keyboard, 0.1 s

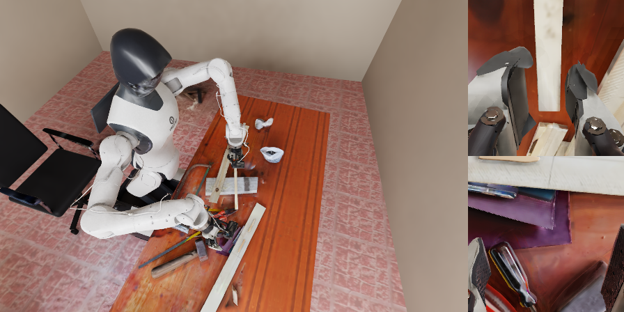R -49 1040 342, 49 85 -20, -38 0 -93, 78. L 12 1130 816, 1 98 -21, -100 1 -1, 21. Camera 1170, 0 79 62, 100 0 0

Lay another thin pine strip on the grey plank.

L> a1 r7 w2 z8
